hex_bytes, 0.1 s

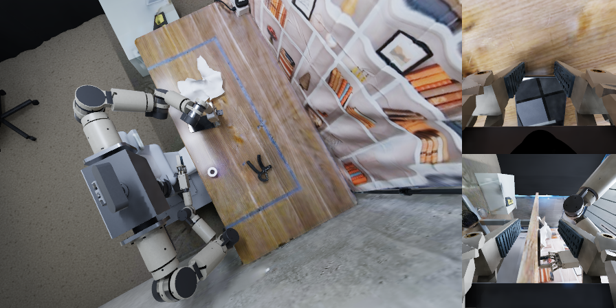R -303 1225 117, -22 0 97, 1 -100 0, 56. L -81 1214 340, 17 98 5, 23 0 -97, 43. Camera 1232, 0 99 11, 100 0 0

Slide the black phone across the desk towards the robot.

8008008008008008004676F87B97E680872572973F
